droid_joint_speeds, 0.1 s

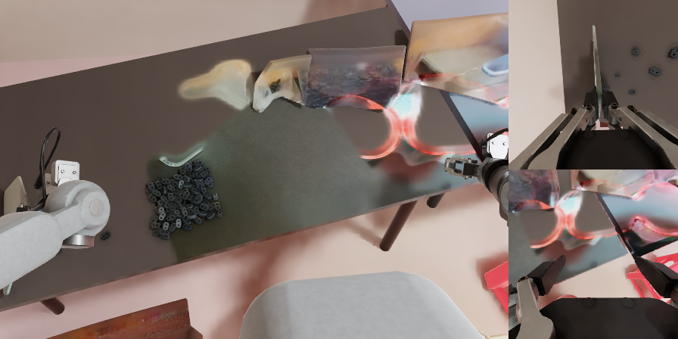R joints 12 7 -64 106 110 -20 36, 546 -444 131, 63 -13 -77, -20 -98 1, 100. L joints -48 -25 105 -109 -127 31 -74, 469 497 139, 29 60 -75, 12 -80 -59, 5. Camera -8 69 1098, 51 -4 -86, -7 -100 0

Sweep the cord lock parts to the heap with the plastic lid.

[0.00, 0.00, 0.00, 0.00, 0.00, 0.00, 0.00, 0.00, 0.01, -0.01, 0.00, 0.00, 0.00, -0.01, 0.00, 1.00]
